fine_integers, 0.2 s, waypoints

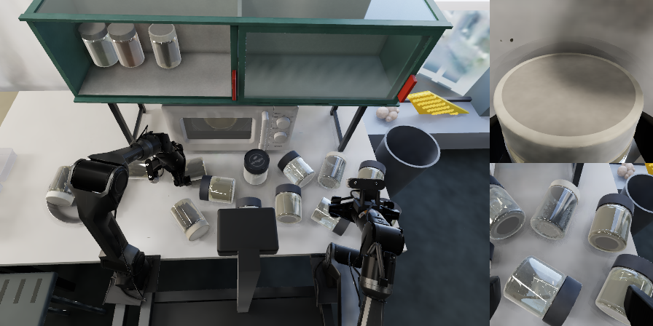R 128 -324 217, 68 -17 -71, -15 -98 9, 99. L 332 184 39, 17 -21 -96, 95 28 11, 95. Camera -197 -5 918, 54 -3 -84, -1 -100 2
12794,-32441,21674,27766,-1583,11160,9913,33154,18353,3888,17377,22890,-912,9491

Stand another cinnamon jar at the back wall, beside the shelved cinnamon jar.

12797,-32465,21684,27758,-1568,11160,9920,33028,18058,3589,17457,22755,-856,9058
